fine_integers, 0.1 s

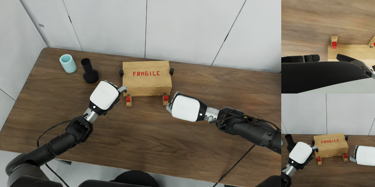R 395 -116 138, 49 8 -87, -17 99 0, 36, tips -57 125 170, -53 179 166, -39 119 98, -57 126 97, -77 128 95. L 401 119 141, 40 -41 -82, 58 -58 58, 34, tips 57 126 171, 53 182 164, 41 124 102, 57 127 101, 77 129 98. Camera 37 -9 846, 48 6 -88, 13 -99 0
39453,-11632,13847,-2190,26089,577,3589,-5712,12465,17036,-5347,17888,16621,-3941,11928,9815,-5665,12563,9735,-7660,12785,9457,40140,11861,14081,23617,9737,3048,3443,5714,12648,17099,5289,18170,16353,4125,12414,10180,5665,12660,10051,7717,12882,9813

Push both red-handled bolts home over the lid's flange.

done
